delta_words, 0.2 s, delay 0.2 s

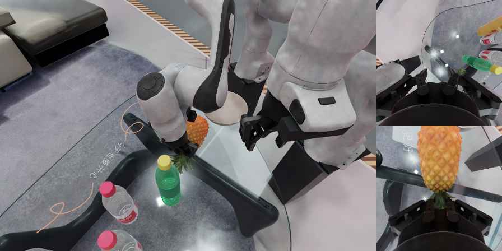R -16 621 356, 21 98 3, 91 -18 -38, 22. L 165 370 240, 0 100 1, -99 0 -14, 58. Camera 666, 0 79 61, 100 0 0

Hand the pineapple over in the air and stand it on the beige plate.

R down 3 tipnear 1 close 22 L right 0 tipaway 0 close 1
